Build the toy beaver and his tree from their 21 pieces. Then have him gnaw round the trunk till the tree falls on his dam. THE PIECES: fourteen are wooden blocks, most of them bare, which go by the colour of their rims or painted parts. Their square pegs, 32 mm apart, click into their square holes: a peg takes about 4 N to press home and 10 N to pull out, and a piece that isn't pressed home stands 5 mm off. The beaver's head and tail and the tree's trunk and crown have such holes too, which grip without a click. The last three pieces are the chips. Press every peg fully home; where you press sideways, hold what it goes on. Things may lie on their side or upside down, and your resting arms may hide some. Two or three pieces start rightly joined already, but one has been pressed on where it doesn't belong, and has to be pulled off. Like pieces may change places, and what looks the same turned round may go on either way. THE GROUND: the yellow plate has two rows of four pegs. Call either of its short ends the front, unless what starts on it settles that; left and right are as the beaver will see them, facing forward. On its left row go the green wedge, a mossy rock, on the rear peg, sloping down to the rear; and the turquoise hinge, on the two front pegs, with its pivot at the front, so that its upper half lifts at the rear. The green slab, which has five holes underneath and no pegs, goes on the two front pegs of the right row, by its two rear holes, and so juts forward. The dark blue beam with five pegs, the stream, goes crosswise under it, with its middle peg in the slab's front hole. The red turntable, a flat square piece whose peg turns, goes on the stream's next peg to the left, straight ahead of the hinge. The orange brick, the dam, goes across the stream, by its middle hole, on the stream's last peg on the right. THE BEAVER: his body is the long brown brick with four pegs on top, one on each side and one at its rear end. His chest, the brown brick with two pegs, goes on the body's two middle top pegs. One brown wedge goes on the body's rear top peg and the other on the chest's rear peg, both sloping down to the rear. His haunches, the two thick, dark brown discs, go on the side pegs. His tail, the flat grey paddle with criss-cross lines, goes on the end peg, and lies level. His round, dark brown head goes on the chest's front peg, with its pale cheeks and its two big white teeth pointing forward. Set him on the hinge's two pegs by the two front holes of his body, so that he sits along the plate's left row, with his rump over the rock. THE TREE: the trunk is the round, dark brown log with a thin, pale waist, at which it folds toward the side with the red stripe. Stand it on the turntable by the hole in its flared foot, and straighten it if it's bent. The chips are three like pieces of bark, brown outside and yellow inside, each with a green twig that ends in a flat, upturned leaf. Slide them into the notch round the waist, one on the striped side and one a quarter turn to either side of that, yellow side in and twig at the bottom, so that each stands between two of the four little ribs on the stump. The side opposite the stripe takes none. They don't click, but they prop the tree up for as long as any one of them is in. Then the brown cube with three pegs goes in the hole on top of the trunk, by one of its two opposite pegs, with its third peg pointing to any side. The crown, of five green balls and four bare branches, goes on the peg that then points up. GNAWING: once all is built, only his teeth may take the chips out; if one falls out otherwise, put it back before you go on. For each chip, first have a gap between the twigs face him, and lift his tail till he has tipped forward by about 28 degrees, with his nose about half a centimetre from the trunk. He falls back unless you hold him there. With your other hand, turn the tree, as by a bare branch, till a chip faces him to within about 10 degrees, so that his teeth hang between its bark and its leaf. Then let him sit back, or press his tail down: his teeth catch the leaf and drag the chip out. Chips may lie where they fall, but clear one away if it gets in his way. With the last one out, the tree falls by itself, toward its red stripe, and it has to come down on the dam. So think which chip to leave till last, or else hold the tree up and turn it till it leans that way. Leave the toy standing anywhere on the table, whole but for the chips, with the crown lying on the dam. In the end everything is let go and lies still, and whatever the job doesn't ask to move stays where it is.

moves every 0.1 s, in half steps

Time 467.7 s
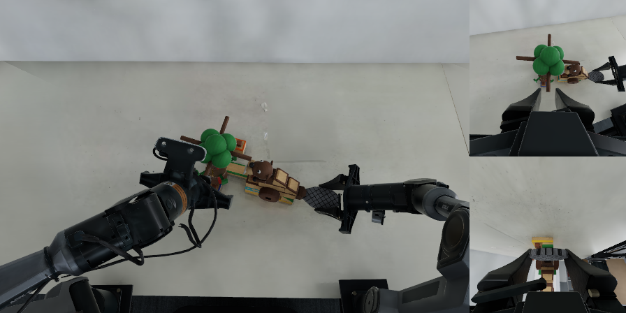C565 R552700312432571518474500403056 L484654307521581554596494472024

hold
R500494500499500497500 L502504501
R497488501500500493500 L502506504
R496474502496500486500 L504516509
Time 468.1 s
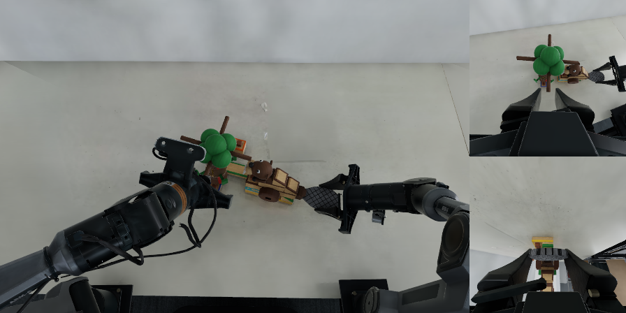C565 R552699312434573518473500404056 L484653307521581554596494472024

R494460503495500481500 L508522514
R490448506493500475500 L511532518
R484440507493500473500 L511542520
R482438508494500471500 L511544520
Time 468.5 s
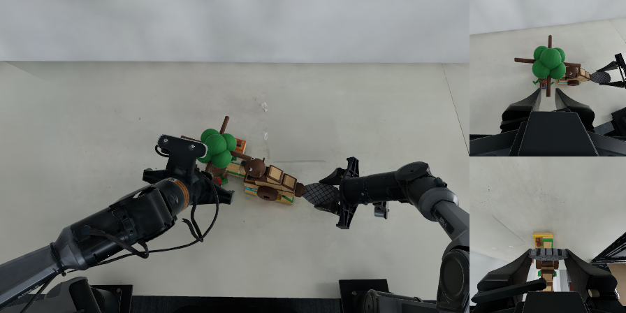C565 R550693312443581516474500404056 L484655310522581555596492472024

R477436508492500470500 L512542519
R473440510493500473500 L510536515
R473442510493500475500 L507530511
R477454508497500482500 L505524507
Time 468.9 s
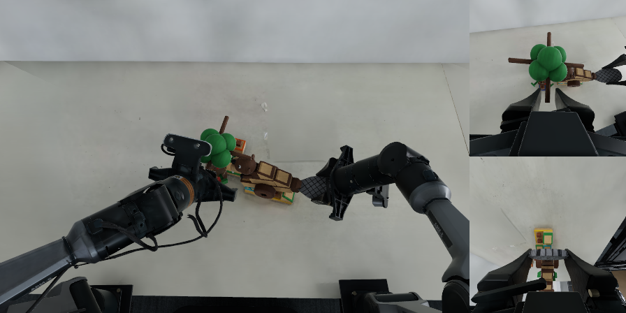C565 R547683314460591511474500403056 L486659312522581554596492472024

R480464507498502487500 L502520504
R488476505500500493500 L501518503
R491484504 L501516503
R493488505 L501516503
